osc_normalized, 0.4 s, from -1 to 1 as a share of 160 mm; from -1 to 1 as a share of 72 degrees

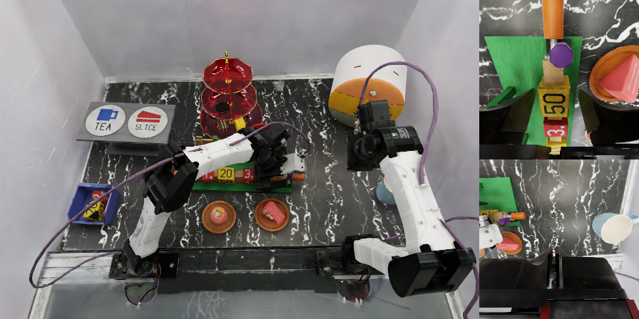R 220 -294 202, 45 -5 -89, -10 -99 0, 5. L 266 -72 41, 2 -38 -92, -100 4 -4, 76. Camera -189 3 940, 51 1 -86, -1 -100 -2

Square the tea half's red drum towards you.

[0.000, 0.000, 0.000, 0.000, 0.000, 0.000, 0.91, 0.000, -0.003, 0.021, 0.000, 0.000, 0.000, -0.62]
